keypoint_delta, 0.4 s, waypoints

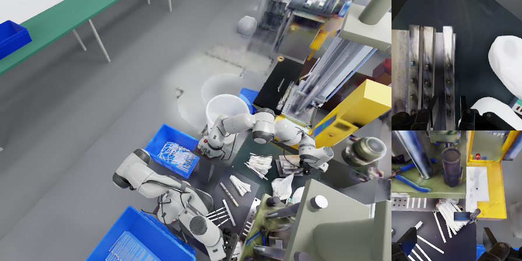R 154 1095 -49, 41 88 -25, -50 -1 -87, 88. L 814 1384 442, 0 100 -2, 9 -2 -100, 33. Camera 1555, 0 87 50, 100 0 0

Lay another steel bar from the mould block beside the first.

R500500500502500504498500496 L506508499498502511498499502
